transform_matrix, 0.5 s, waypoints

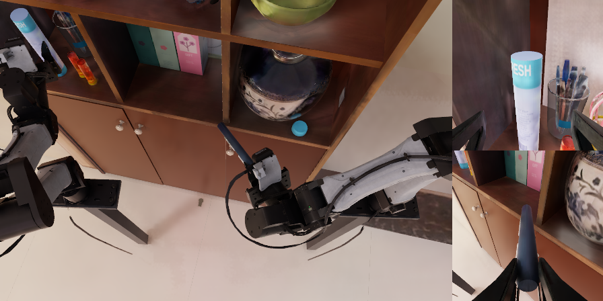R 44 -53 140, 80 47 -37, 53 -85 6, 19. L 307 511 208, 94 34 -4, 34 -94 0, 76. Camera -253 0 918, 39 1 -92, 3 -100 0
right matrix: 0.290 0.530 0.797 0.044 0.242 -0.846 0.474 -0.053 0.926 0.056 -0.374 0.140; gripper: 0.019
left matrix: 0.035 0.343 0.939 0.307 0.015 -0.939 0.343 0.511 0.999 0.002 -0.038 0.208; gripper: 0.076

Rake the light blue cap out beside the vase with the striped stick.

right matrix: 0.259 0.561 0.786 0.073 0.250 -0.825 0.507 0.001 0.933 0.065 -0.354 0.124; gripper: 0.000
left matrix: 0.035 0.342 0.939 0.307 0.015 -0.940 0.342 0.511 0.999 0.002 -0.037 0.208
